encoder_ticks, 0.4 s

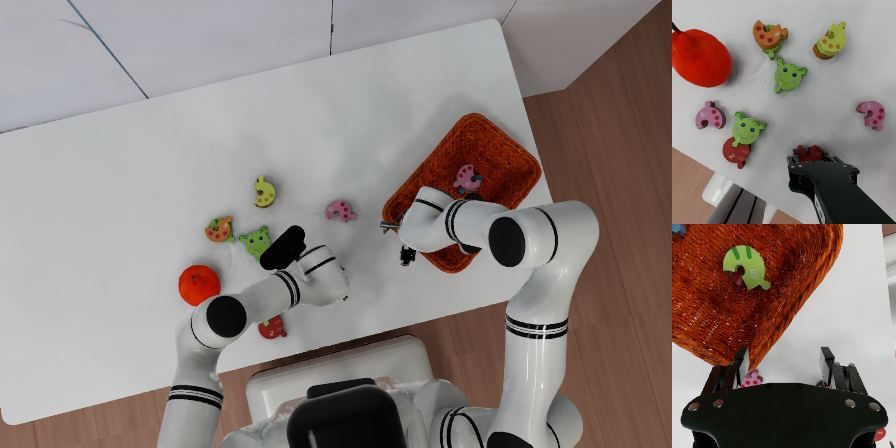R joints 98 69 -20 93 125 -32 157, 308 -187 138, 1 0 -100, -95 31 -1, 62. L joints -88 -120 -12 -48 -92 55 73, 271 -19 14, 0 1 -100, 51 -86 -1, 49. Camera 198 -24 1417, 13 -3 -99, -22 -97 0
3161,2832,1818,3110,3469,1681,3836,62,1047,685,1908,1500,998,2673,2884,49

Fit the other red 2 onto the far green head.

3161,2832,1818,3110,3469,1681,3836,63,1044,685,1906,1506,996,2677,2886,38
